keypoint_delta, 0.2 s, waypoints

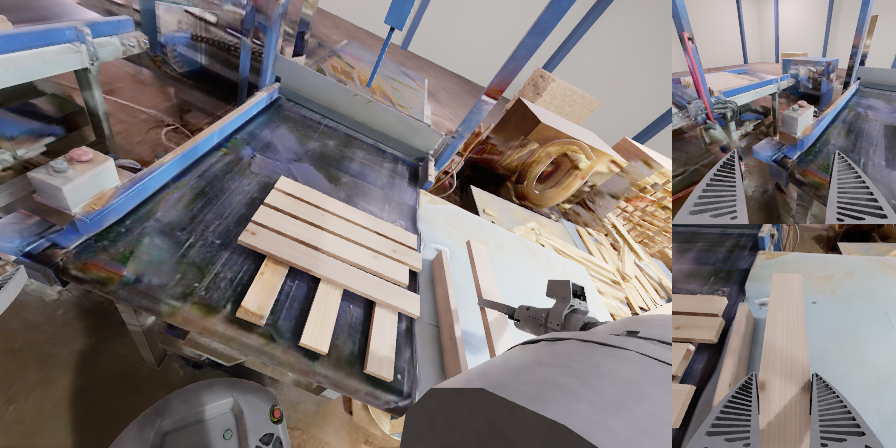R 633 504 333, 11 79 61, 98 0 -18, 70. L -344 418 165, -33 38 87, 93 0 36, 119. Base. Head -29 51. Camera 613, 24 69 68, 94 -33 0

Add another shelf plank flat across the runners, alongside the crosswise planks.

R500499500540500492460499507 L500500500 B500500500 E500499
